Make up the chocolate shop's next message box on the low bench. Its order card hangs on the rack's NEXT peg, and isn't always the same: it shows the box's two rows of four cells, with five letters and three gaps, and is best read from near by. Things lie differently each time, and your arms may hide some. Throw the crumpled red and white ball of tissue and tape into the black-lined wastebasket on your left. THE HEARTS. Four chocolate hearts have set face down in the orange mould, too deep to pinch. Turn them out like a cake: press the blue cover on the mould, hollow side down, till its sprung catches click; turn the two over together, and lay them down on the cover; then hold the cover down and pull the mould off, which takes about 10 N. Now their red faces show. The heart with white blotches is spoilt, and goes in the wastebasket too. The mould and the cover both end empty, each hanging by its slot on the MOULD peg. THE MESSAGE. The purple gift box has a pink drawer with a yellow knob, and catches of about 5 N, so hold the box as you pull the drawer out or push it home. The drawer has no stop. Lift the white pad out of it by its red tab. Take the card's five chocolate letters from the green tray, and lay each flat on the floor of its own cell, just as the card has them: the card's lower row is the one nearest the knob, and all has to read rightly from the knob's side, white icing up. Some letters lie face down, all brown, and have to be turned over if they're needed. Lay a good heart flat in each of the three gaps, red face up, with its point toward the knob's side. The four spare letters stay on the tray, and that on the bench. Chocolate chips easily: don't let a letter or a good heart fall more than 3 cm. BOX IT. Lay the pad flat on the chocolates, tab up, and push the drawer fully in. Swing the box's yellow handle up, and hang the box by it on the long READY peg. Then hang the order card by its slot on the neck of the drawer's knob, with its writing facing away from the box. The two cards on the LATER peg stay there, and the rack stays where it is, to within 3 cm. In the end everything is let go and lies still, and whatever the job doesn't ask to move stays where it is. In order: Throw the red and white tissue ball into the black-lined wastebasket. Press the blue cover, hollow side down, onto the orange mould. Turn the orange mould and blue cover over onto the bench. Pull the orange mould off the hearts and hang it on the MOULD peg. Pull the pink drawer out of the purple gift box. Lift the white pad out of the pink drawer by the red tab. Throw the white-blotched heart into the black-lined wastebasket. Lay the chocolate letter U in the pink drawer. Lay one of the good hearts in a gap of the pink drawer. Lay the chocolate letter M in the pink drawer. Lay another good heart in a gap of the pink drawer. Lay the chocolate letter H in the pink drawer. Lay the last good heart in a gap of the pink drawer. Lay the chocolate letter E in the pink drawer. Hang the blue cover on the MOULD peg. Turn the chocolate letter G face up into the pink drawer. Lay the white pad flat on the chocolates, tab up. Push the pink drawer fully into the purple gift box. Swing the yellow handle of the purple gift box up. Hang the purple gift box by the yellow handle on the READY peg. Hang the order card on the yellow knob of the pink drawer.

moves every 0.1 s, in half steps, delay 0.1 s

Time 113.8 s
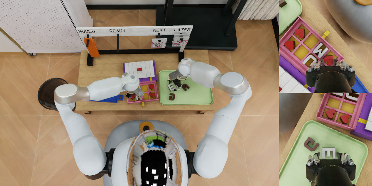C573 R555838363485598492457500590061e604703315 L485836346500600502434501424033e409725311

R499502502502500501476 L498504499
R501500498500500500484
R499502497498500499490
R499502497498500499490
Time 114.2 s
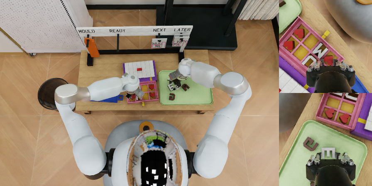C573 R555839363484599493457500590048e604703315 L485837346500600502434501425033e409726311

R500502500500500500490
hold
hold
L500500500500500500514
L500500500500500500508
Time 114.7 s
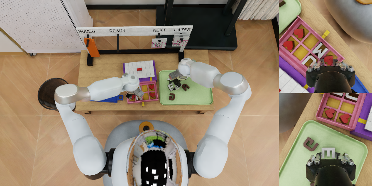C573 R555839363484599493457500590048e604703315 L485837346500600502434501425034e409726311

R501484498 L500500500500500500505
R501466498
R498440503502506501490 L500482500
R494426506502510501490 L500464500
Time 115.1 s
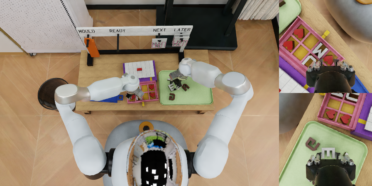C573 R555835362485599493458500591048e605700315 L485836346499600502434501425041e409725311

R460436492502512501490 L498442503501490498507
R427452481502516501490 L493432503501480498507
R397474465501514503490e495506504 L453450504501472498516
R387486463502514504490e484522511 L412470505501468498513
